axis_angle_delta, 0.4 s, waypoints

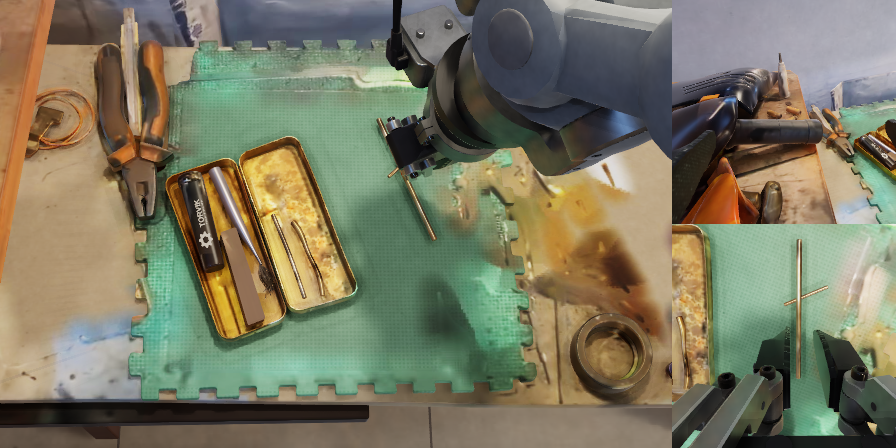R 598 -109 51, 18 8 -98, 37 -93 0, 18. L 419 224 221, 96 -11 -27, -12 -99 -2, 100. Camera 297 1 705, 36 -6 -93, -2 -100 6

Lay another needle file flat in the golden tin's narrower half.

right position: 0.8 0.3 -4.0; rotation: -0.44 0.89 0.09 3.6; gripper: 1.3
